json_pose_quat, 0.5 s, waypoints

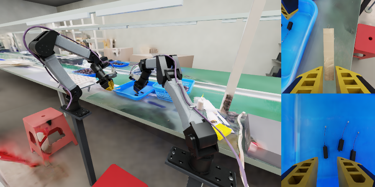R 368 129 53, 10 49 -87, 99 -4 10, 28. L 209 236 98, 14 -58 -80, -97 -25 1, 15. Camera -337 -324 397, 78 47 -40, 52 -86 0
{"right": {"position": [0.368, 0.129, 0.053], "rotation": [0.141, -0.687, -0.680, -0.216], "gripper": 0.028}, "left": {"position": [0.209, 0.236, 0.098], "rotation": [0.198, 0.749, -0.581, 0.248], "gripper": 0.015}}

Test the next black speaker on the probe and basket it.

{"right": {"position": [0.367, 0.138, 0.022], "rotation": [0.142, -0.693, -0.676, -0.209], "gripper": 0.029}, "left": {"gripper": 0.000}}
